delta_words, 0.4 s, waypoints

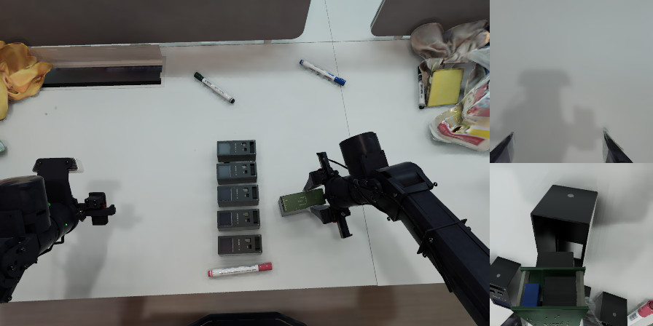R 143 665 186, -42 90 13, 25 25 -94, 34. L -312 614 171, -1 82 57, 100 -1 3, 60. Camera 756, 1 93 38, 100 -1 0

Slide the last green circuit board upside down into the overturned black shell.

R left 4 down 13 tipnear 3 tipleft 1 close 34 L right 0 tipaway 0 open 1
